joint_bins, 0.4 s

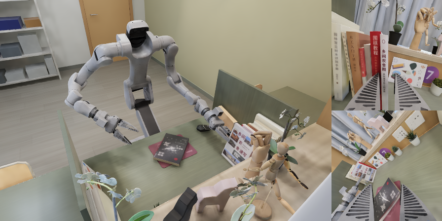R joints -113 -32 40 -128 91 -57 9, 261 -232 193, 68 61 -40, 14 -65 -75, 73. L joints 87 11 -5 -101 -25 3 -5, 490 297 132, 99 -4 -13, -1 -97 24, 38. Base. Camera 1090 -470 948, -73 39 -56, 47 88 0

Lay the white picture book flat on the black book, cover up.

128 128 128 128 128 128 128 159 127 128 128 129 128 129 128 0 128 128 128
